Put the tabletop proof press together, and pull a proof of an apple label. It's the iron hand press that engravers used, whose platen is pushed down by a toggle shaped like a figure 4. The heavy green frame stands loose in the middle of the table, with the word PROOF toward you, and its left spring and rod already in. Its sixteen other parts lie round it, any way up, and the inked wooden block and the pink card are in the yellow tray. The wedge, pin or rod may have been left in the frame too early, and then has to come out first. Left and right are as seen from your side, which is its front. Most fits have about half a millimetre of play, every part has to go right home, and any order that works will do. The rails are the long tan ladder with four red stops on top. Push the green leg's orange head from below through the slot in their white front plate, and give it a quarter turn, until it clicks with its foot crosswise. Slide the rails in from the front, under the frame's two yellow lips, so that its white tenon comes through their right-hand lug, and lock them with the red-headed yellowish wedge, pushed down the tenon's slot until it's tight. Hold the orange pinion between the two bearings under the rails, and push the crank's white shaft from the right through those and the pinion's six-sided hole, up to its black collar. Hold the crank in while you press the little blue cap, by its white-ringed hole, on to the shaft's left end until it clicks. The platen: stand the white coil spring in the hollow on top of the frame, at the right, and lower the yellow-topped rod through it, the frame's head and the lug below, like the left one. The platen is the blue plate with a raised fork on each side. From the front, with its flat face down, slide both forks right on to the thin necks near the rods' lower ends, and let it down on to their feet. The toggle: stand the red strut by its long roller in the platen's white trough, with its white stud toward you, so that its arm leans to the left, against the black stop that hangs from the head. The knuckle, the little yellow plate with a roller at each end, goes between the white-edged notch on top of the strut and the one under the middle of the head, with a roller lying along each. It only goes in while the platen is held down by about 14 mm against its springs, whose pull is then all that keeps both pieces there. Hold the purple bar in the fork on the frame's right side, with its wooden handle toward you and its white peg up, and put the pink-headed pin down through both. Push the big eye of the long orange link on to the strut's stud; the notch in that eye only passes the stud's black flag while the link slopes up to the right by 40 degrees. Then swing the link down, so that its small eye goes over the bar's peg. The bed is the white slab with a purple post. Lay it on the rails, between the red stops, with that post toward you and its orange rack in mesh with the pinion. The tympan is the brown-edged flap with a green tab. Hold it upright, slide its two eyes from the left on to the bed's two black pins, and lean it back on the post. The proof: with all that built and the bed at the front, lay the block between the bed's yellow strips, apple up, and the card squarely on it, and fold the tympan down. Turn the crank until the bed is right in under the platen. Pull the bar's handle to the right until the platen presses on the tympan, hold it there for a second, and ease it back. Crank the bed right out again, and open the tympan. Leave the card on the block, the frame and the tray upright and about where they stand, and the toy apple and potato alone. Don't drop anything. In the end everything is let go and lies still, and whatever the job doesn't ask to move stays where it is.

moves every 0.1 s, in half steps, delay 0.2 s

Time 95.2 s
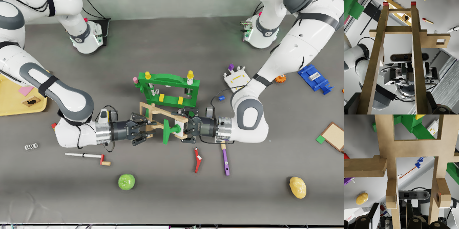C572 R475701308592536518508439579034e342645385 L487692309401506513493560421077e610633389

hold
R502498500500498502500
R504498498500496504500
R510498499499490512500
R516498497499482520500
R524494494500476528500
R533490486498470532500
R537492482498472532500
R541496483498474530500
R537504486499482520500
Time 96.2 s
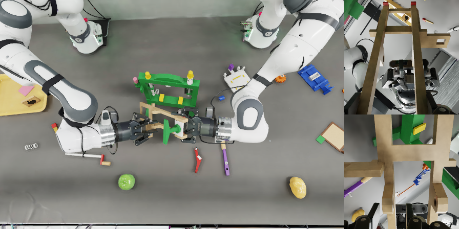C572 R476702310583548529507440579034e350644385 L487692309401506513493560421077e610633389

R531512488499486512500
R523518489502492506500
R516522493502494502500
R516524495
R516522497
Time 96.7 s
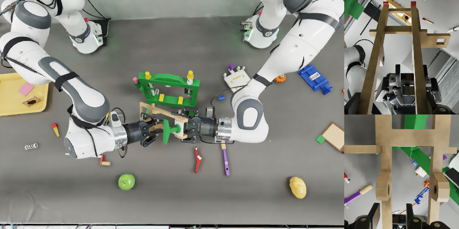C572 R482701310573559535508443582034e364646384 L487692309401506513493560421077e610633389

R516518497
R516516497
R516514495
R516512493
R514512493
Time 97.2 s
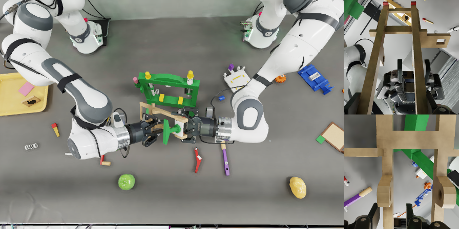C572 R483703311572559536507442581034e365647383 L487692309401506513493560421077e610633389

R513510491
R513510491
R511510491
R511508491
R506504492
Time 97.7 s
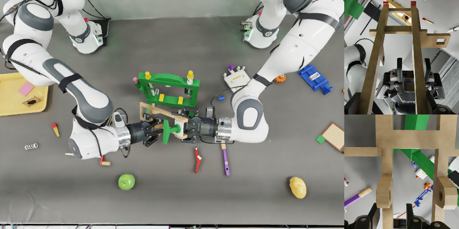C572 R484704311572559536507442581034e366647383 L487692309401506513493560421077e610633389

R501498492
R496494494
R496492498
R498492502
R500496504
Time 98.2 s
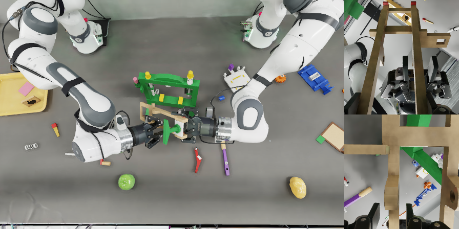C572 R485705310573558537506441581034e368651382 L487692309401506513493561421077e610633389

R500498506
R500498506
R500498506
R498498504
R498500504
R498500504
R498500504
R498500504
R498502504
R496502504
R496502502
R496502500
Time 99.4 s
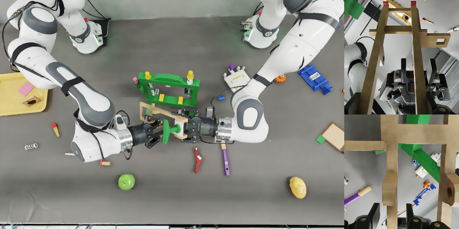C572 R485704310573558537506441581034e368651382 L487692309401506513493560421077e610633389

R494502498
R494502498
R496502498
R500500498500500498466
R502500498500500498466
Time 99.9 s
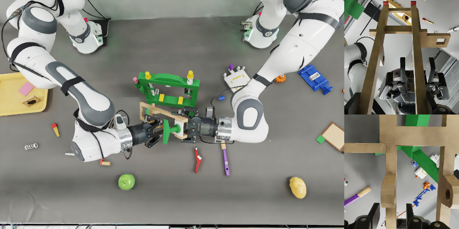C572 R485705310572558537506441581034e367650382 L487692309401506513493561421077e610633389

R504500498500500498468
R504500498500500498484
R504498500500500498487
R504498500500500498487
R504498500500500498487
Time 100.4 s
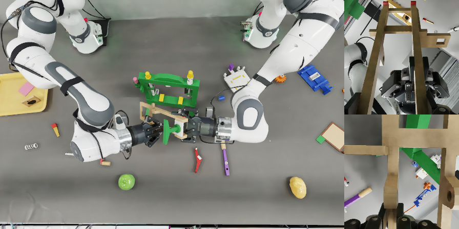C572 R484705310572558537506442581012e367650382 L487692309401506514493561421077e610632389

R504498500
R504498500
R504498500
R504498500
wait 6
L500500500500500500514
L500500500500500500508
L500500500500500500508
L500500500500500500505
R502496498
R500496498 L500504500
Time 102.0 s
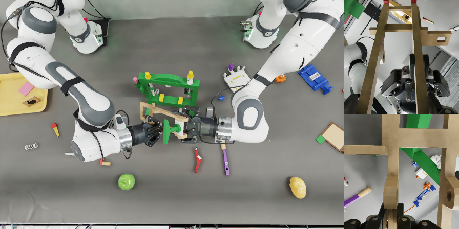C572 R485705310572558537505442581012e367650382 L487692309401506514493560421085e610632389

R500496498 L500504500
R500496498 L500504500
R500496498 L500504500
R500496498 L500504500
L500504500
L500504500
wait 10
R490496501 L508502497
R480490505496498498490 L516500495
R453476509492496496490 L538498494
R429464514486494493490 L559496494
R429470520484494495490 L554496497
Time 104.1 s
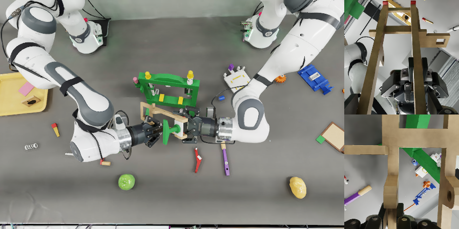C572 R484704309573557536505442581012e366649383 L488692308401506513493561421085e611632389

R418468531482490495490 L560494502498504496500
R414470537478490495490 L557490512494508494500
R409470540476490494490 L557486518493510492500
R403470544472490492490 L549484523489514485500
R399472546470490492490 L538484528487518481500
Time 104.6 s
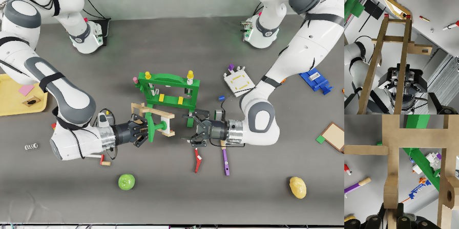C572 R473695309577555534499448585012e355643385 L497692305401506512494561421085e615631390

R401478546470490492490 L530484530487520479500
R403482550468488492490 L516480533483522477500
R405486550465488490490 L508480533480524473500
R419492547469490490490 L500482528482524473500
R417492549465488490490 L496480526480526471500
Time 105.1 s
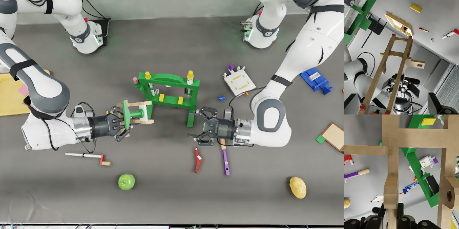C572 R457686312580553529490463592012e338634392 L503690308403516519493555417085e616627392

R415492551463488488490 L494480526476528468500
R431498544469490490490 L497484520480524473500
R425498545465490488490 L497482520478524473500
R423498547461488486490 L496482524476528470500
R419496551455486483490 L498482526472530466500
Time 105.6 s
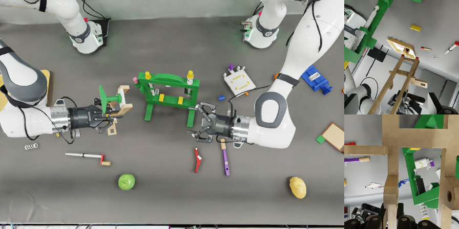C572 R442681318584549525481483597012e324629402 L502687311410533528489545411085e612624395

R417494553453486481490 L496478526468532464500
R420494553453486479490 L496478526466532464500
R428496554453486477490 L496476526466534464500
R439496552454484473490 L496478524466534466500
R445498551454484471490 L497480522466534466500
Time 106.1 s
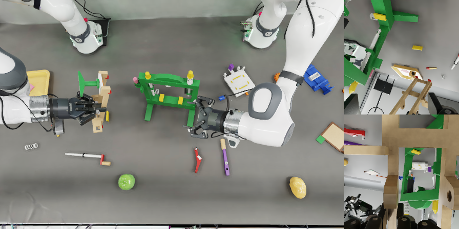C572 R427677324587545519472512595012e311627413 L501684316424554535479531407085e607623397

R451500549454484471490 L497482520466532468500
R455502549452484471490 L497484520464532468500
R463508550452482471490 L497484522464534468500
R471512552450482473490 L497482522462534468500
R489522551450482473490 L497482520462536470500
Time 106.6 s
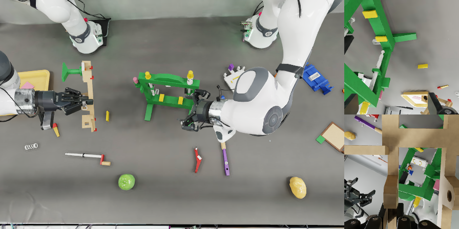C572 R415675330592536517468542585012e299633423 L499680320442574534465516408085e600622400

R505530552450482473490 L497482520462538472500
R523540550453484475490 L499484518462540474500
R535544548457486477490 L499486518460540473500
R534542540467490482490 L497486516460540473500
R530536534473492486490 L497484518460540473500
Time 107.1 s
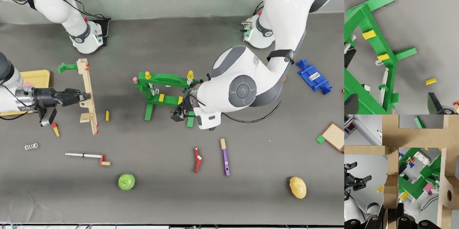C572 R413678336595526518469568567012e289645427 L495678325462589526448503414085e593621404

R522526525482494493490 L495484516460540473500
R517520521486496497490 L495484516460540473500
R513518517490496499490 L493484514459540475500
R513520515490498501490 L489486511459540475500
R513520517492498501490 L487488509457542477500
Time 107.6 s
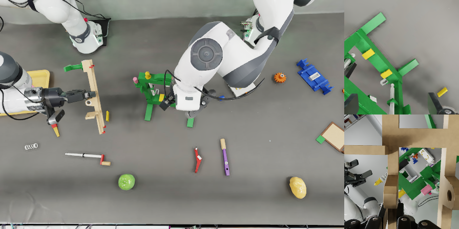C572 R416681339596519518473576559012e286653426 L491676329479597511430493429085e587619409

R513520517492498501490 L487490511457542477500
R511516515494498502490 L487490513457542477500
R507510510 L489490513459542477500
R502504504 L489488513459542477500
L489488511459542477500
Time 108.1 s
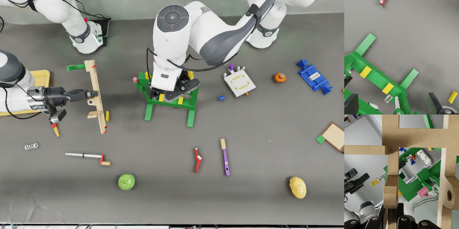C572 R417683341596521519472578556012e286653426 L485675333491599492414488450085e583616416

L487490511457542479500
L485490511457542479500
L483490513459542479500
L483490513459542477500
L479488513459544479500
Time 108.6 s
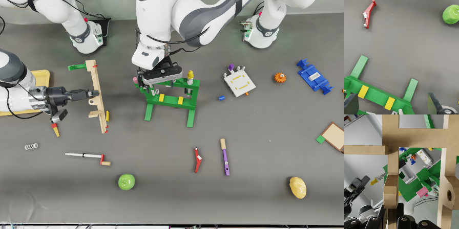C572 R418684341596521519472579555012e286655426 L478674336496596471404488475085e581612422

L477490513459544479500
L475490512459544479500
L475490512459544479500
L473488512461544480500
L471488512461544480500
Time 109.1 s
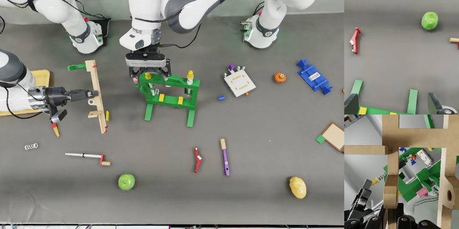C572 R417684341596521518473579555012e286655426 L470675340495587451400495502085e581610428

L469488512461542480500
L465488512459542479500
L463490514459544479500
L459490513461544480500
L459490513461544482500
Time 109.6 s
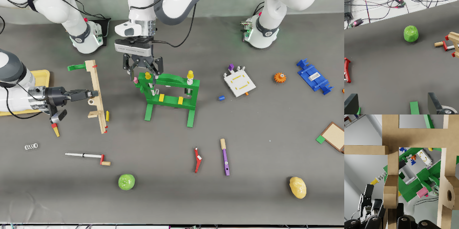C572 R417684341596521518473579555012e286655426 L462676344488575435404508527085e580609431

L457488511461544482500
L453490513461544482500
L451492513461542480500
L447494515461542480500
L441498514461542480500
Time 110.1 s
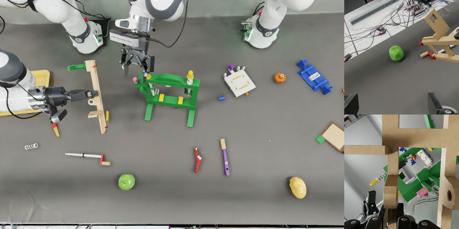C572 R417684341596521518473579555012e286655426 L452677348476561425415525547085e578609433

L437500512461544480500
L435502512461542480500
L433502510461542480500
L431502512461542482500
L427498511459542481500
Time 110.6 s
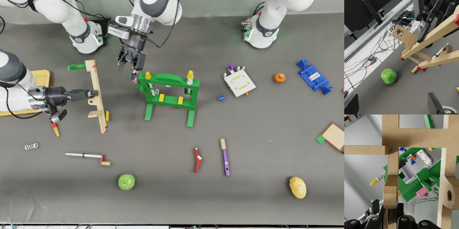C572 R417683341596521519473579555012e286655426 L442679353462548421433544560085e575611433

L423496511459542481500
L440492504471530488500
L440492502473526490500
L442488500473526490500
L442488502471526490500
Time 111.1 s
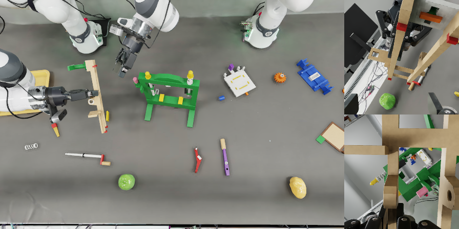C572 R417683341596521519472579555012e286655426 L433682357448538424453562563085e571615432

L454488499476520492500
L458488499478518493500
L460486499480516493500
L460484499480516493500
L460486499480516493500
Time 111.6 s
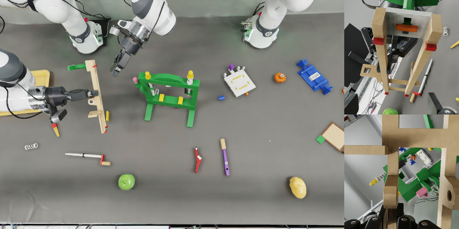C572 R417684341596521519472579555012e286654426 L427684358441533426463570561085e568617431

L464486500482516495500
L464488500482514495500
L466488498482514495500
L470486498484512497500
L474484496486508497500
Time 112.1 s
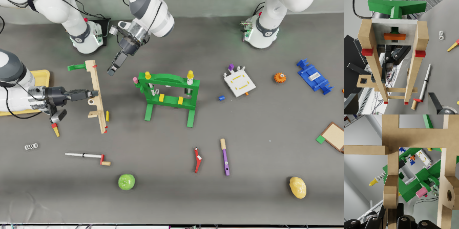C572 R417684341596521519472578555012e286654426 L424684360437530429469575559085e567619431

L478484495488506497500
L480482495490506499500
L482482495490506499500
L482482495490506499500
L484486497492504499500
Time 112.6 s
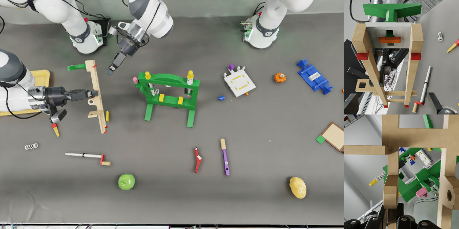C572 R417684341596521519472578555012e286654426 L422684360435529430472576558085e566620431

L488492499
L492498499
hold
hold
hold
